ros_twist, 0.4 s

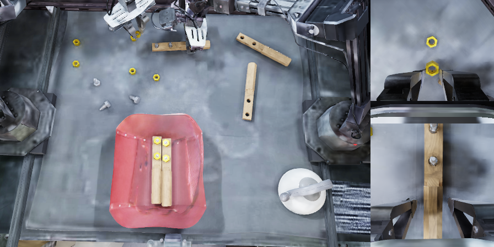R 282 -25 20, -5 24 -97, 99 10 -3, 45. L 286 134 68, -1 0 -100, 68 -73 0, 18. Camera -246 -27 831, 30 1 -95, 3 -100 0

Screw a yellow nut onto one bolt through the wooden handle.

right_twist: {linear: {x: 0.002, y: -0.039, z: -0.002}, angular: {x: 0.48, y: 0.06, z: 0.01}}
right_gripper: {position: 0.046}
left_twist: {linear: {x: -0.013, y: -0.063, z: 0.021}, angular: {x: 0.00, y: 0.00, z: 0.01}}
left_gripper: {position: 0.000}
